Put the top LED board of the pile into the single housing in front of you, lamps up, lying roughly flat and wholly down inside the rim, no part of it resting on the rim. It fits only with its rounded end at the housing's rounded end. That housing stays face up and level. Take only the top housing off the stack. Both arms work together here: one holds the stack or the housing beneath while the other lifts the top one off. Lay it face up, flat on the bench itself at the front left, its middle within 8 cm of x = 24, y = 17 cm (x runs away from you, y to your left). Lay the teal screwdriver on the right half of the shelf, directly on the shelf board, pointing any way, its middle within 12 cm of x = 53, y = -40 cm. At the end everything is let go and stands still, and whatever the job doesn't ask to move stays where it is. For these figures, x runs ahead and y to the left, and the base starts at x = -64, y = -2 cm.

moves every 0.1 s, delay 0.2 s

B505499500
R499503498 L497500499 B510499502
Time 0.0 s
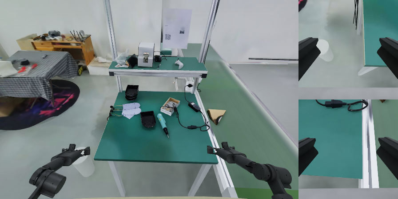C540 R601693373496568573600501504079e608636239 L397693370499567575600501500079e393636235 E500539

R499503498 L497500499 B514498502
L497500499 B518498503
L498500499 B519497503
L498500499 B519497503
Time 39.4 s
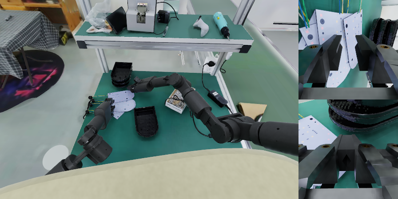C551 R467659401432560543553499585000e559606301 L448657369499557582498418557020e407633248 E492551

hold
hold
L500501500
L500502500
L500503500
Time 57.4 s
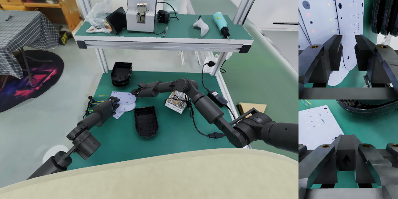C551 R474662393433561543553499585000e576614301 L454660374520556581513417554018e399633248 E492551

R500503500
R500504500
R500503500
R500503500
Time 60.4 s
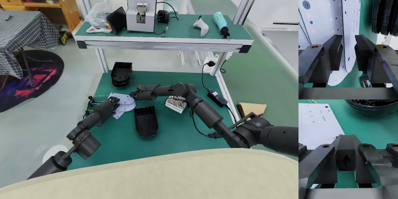C551 R472663390432559543553499585000e576617298 L454660374520556581513417554018e399633248 E492551

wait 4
R500501498
R500502496
R499502495
R499502495
R500502495
R500502497
R500502498
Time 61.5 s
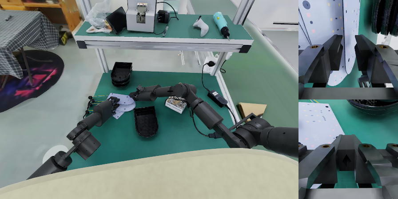C551 R471663388432559543553499585000e576617297 L454660374520556581513417554018e399633248 E492551

R500502498
R500502498
R500502498
R500502499
R500502499
R501502498
R501502498 L500501500500500500481
R500502499 L500501500500500500481
R500502499 L500501499500500500490
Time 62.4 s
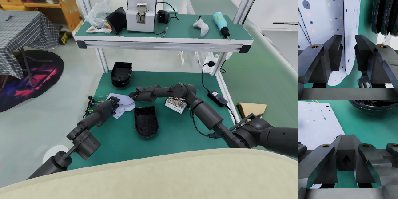C551 R471663388432559543553499585000e576617297 L454661374520556580513417555011e399633248 E492551

R500502498 L500500500500500500495
R500502498 L500500500500500500495
R500502498 L500500500500500500495
R501502499
R501502499
R500502498
R500502498
R500502499
R500502498
R500502498
R500502499
R501496498 L500499500
R502490498 L500498500
R502488498 L500497500
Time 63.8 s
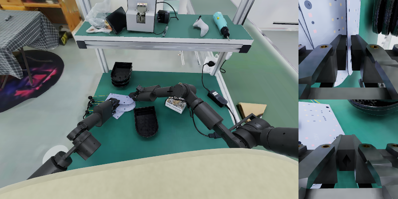C551 R471662388432559543553499585000e576617297 L454661374520556580513417554006e399633248 E492551

R502488499 L500498500
R504488499500498500540 L500496501
R507489498500497500540 L500495502
R508489497500498500540 L501494502
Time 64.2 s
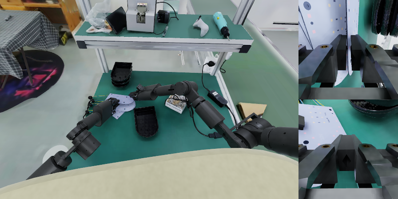C551 R473659386432561541552499586005e577617297 L454660374520556580513417555005e399633249 E492551

R508488497500498499540 L500494502
R507490497500498499538 L500494502
R507490497500498500528 L501494502
R507490497500498500513 L501494502
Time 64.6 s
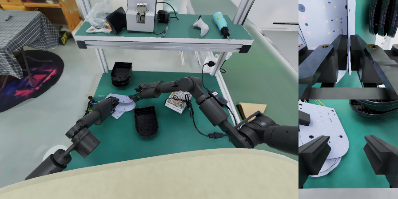C551 R476654385431561539549499587065e581617299 L453658374519556580513417555004e399632250 E492551

R508491497 L501493502
R507491498500498500500 L501494502e496497506
R506492498 L500494502e496497505
R506493498500498500500 L500495501
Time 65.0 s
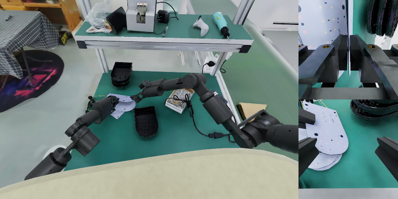C551 R479651383430561537546499589077e584617300 L454656375520557580513418555003e399632251 E492551

R504495498 L501496501
R511486496500497499500 L500485501
R518477492500494499500 L500474502
R513484496500496499500 L501482502
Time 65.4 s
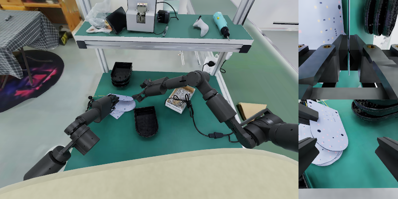C551 R481647382430562534543499590077e586616302 L453654375519557580513418556002e398631253 E492551

R504496500 L501494501
Re497502497
Re497502497
hold
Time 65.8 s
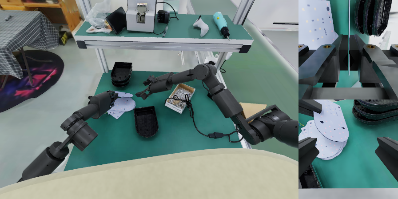C551 R485643381429563532540499592077e589614304 L454648376519556580513417555002e399630256 E492551

hold
hold
R503494498500498500500 L506493497500507499499
R506489495500496500500 L512485494500514499499
R507488495500496499500 L513482494500517499499
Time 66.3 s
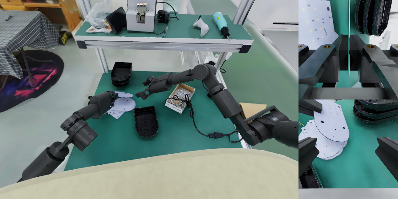C551 R485643380429563531539499592077e589614304 L455648374523557579516418555002e396629257 E492551

R507488496500496499500 L513482494500517498499
R507487496500495499500 L513482494500516498499
R508488496500495499500 L513482493500516499499
R508488496500495500500 L512482493499517499499
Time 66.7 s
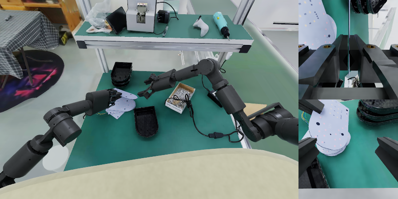C551 R488637378428564526533498595077e592612306 L461641372543556571527417549002e383623263 E492551

R507488495500496500500 L512482494499517499499
R507488495500496499500 L512482494500516498499
R507488495500495499500 L513482493500516498499
R508487496499495499500 L512482493499516498499
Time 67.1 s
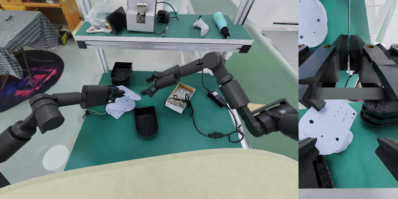C551 R491633376427565521526498596077e594609309 L467634368560556557538417541002e372613271 E492551

R508487496499495499500 L512481494499516498499
R507487496500495499500 L513481494500516499499
R507488495500496499500 L514481493500516499499
R504493497 L508488496499509499499
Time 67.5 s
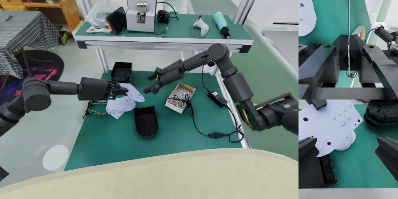C551 R494627374426566515519499598077e595606313 L472627365573555540546416531002e366602278 E492551

R501498500 L502495500
hold
hold
hold
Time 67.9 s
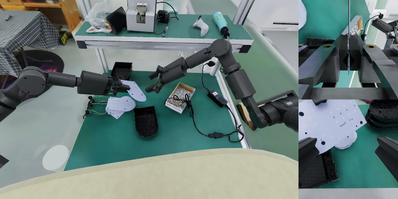C551 R495626374426566514517499598077e597605313 L474624365576555534547416527002e366597282 E492551

hold
R507501493500498501500e507504497
R523505476500496501500e523512489
R541511454499493499500e540519479
R550516439499490497500e549519474
R547517437499489497500e546515473
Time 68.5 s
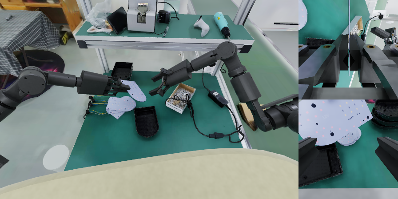C551 R504627364425566509511499599077e605608309 L474624365576554534547416527002e366597282 E492551

R532513454499492497500e531509481
R513506481500497498500e512503492
R502501496
R500500500
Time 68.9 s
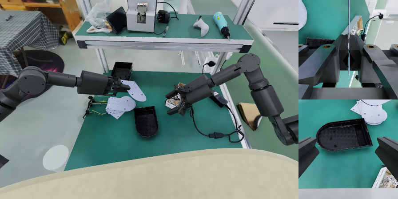C551 R518632345428569500500499600077e618613302 L474624365577554534547416527002e366597282 E492551

hold
hold
L502503498500501500499e502503499
L506511493500505501499e509508499
L512521485499510502499e518514500
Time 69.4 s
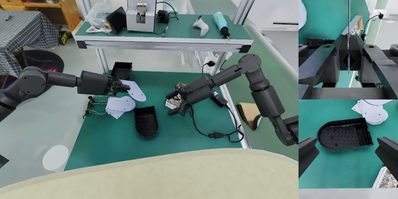C551 R518632345427569500499499600077e618613302 L474624365577554534548416527002e368598282 E492551

L518526476498513501499e525518499
L524527468498516500499e529520497
L526525463498518498499e531519496
L526519463498517496499e529517495
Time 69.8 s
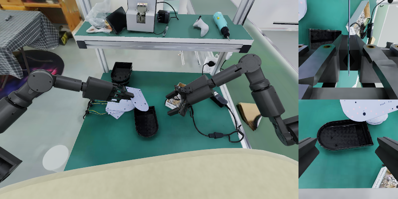C551 R518632345427569500499499600077e618613302 L481634356580557519554418517002e376604281 E492551

L522512467499513495499e523514495
L514505479499508496499e514509496
L506502491499503499499e506503499
L502500498
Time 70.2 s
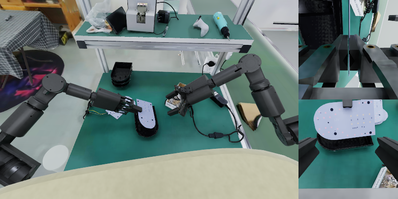C551 R518632345427569500499499600077e618613302 L489641343585552501552415508002e385609280 E492551

hold
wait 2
L499505501
L499509502501499500499
L499509502
